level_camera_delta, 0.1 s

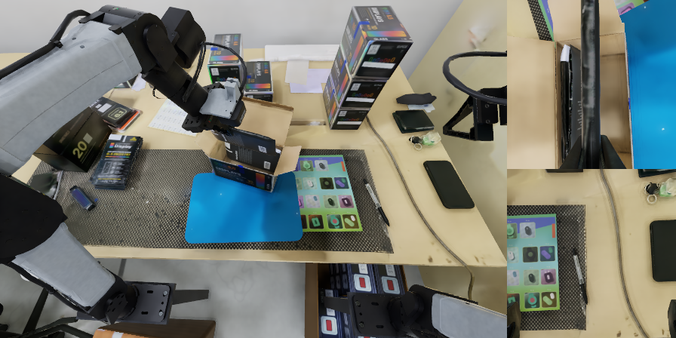R 360 260 223, 2 89 45, 100 0 -3, 98. L -67 354 315, 54 84 0, -34 22 -91, 10. Camera 563, -3 86 51, 100 3 0

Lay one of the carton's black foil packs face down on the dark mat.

R500500500500500500501 L489494492490489495494
